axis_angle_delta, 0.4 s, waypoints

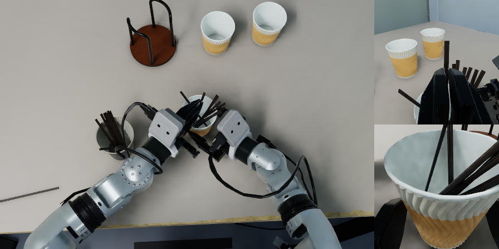R 379 -44 39, 60 76 -26, 79 -62 0, 62. L 380 -34 127, 77 -63 -4, -63 -77 -2, 3. Camera 65 -18 939, 32 0 -95, 1 -100 0

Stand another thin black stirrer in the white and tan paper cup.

right position: 0.0 0.0 0.0; rotation: 0.84 0.42 0.35 0.9; gripper: 5.9
left position: -0.8 -0.5 -1.1; rotation: -0.70 -0.63 0.34 0.9; gripper: 0.0
